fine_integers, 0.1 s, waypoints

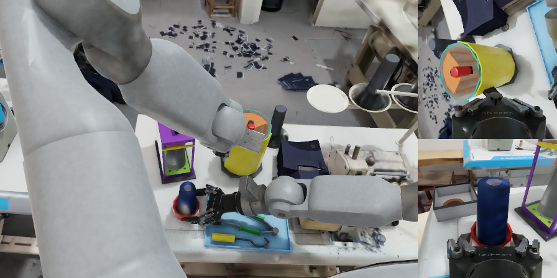R 428 173 17, 22 81 -54, 97 -26 0, 78. L 542 56 166, 49 -22 -84, -77 34 -54, 0. Camera 10 200 854, 62 -10 -78, -6 -99 8
42842,17309,1725,-18611,-14289,-10143,7823,54222,5643,16582,-14990,23134,-6788,0

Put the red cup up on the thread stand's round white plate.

42796,17276,2828,-18637,-14291,-10126,3774,52352,9477,24393,-16860,21641,-8477,0
